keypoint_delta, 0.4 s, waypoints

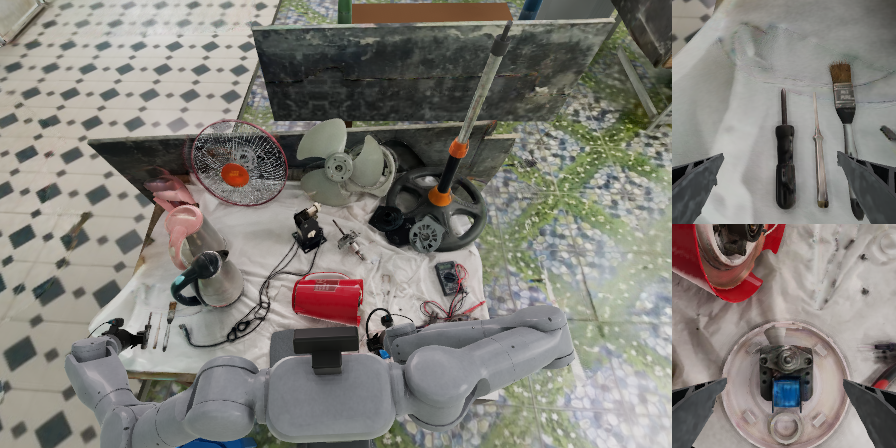R 132 1193 304, -8 95 30, 97 0 26, 77. L -699 1244 339, -8 85 52, 100 7 4, 78. Camera 1329, -2 85 52, 100 2 0

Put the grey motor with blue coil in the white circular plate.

done
